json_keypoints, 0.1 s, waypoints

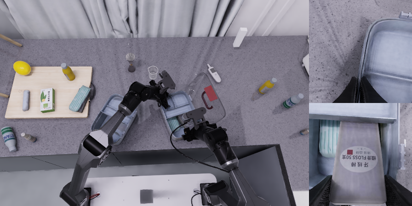R 249 -208 105, 38 14 -91, 32 -95 -1, 57. L 417 -108 89, 27 -53 -80, -89 -45 0, 5. Camera -1 0 1013, 38 -5 -92, -4 -100 4
{"right": {"points": [202.8, -224.0, 214.9, 236.5, -171.2, 105.6, 261.3, -244.1, 105.2]}, "left": {"points": [384.5, -44.0, 184.9, 406.0, -113.6, 88.8, 428.0, -102.5, 88.8]}}

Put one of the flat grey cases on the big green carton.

{"right": {"points": [212.0, -202.2, 174.3, 279.2, -165.2, 80.2, 289.3, -199.8, 80.7]}, "left": {"points": [384.6, -44.0, 184.9, 408.3, -112.6, 88.9, 426.1, -103.5, 88.9]}}
